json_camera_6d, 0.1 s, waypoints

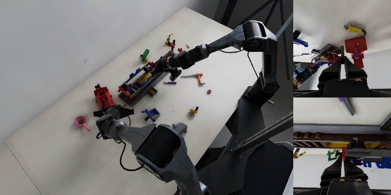R 45 -169 951, -53 -4 85, -67 63 -39, 6. L -136 47 803, -3 -22 97, -100 5 -2, 9. Camera 797, 0 -52 -85
{"right": {"position": [0.045, -0.169, 0.951], "rotation": [0.522, 0.774, 0.358, -0.672, 0.631, -0.388], "gripper": 0.006}, "left": {"position": [-0.136, 0.047, 0.803], "rotation": [0.042, 0.974, 0.224, -0.999, 0.047, -0.020], "gripper": 0.009}}

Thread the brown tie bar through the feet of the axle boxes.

{"right": {"position": [0.045, -0.168, 0.951], "rotation": [0.522, 0.778, 0.349, -0.676, 0.627, -0.388], "gripper": 0.000}, "left": {"position": [-0.124, 0.037, 0.810], "rotation": [0.050, 0.973, 0.227, -0.998, 0.057, -0.021], "gripper": 0.000}}
